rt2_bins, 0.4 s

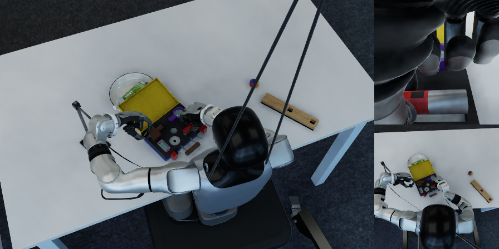R 281 29 51, -26 44 -86, 89 46 -4, 15, tips -41 79 127, -39 107 127, -32 75 77, -47 78 73, -57 80 60. L 234 188 156, -57 -43 -70, 65 -76 -6, 22, tips 14 79 130, 12 114 130, 14 82 77, 29 84 75, 42 84 66. Camera -418 243 1305, 49 -14 -86, -28 -96 0

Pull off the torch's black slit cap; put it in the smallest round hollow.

0 128 128 125 128 128 128 255 128 128 128 128 128 128 128 128 128 128 128 128 128 128 128 128 128 128 128 128 128 255 128 128 128 128 128 128 128 128 128 128 128 128 128 128 128
